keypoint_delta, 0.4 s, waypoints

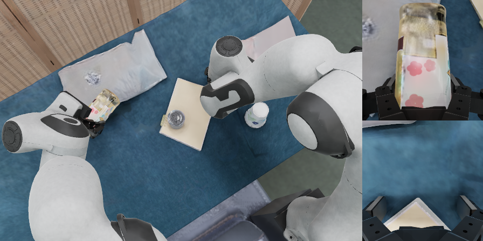R 124 1117 447, 1 100 0, 51 -1 -86, 85. L -272 999 318, 29 87 40, 81 0 -59, 54. Camera 1124, 0 95 30, 100 0 0

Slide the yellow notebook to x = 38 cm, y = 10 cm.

R477493499500500499500500499 L500502501480499515519499486
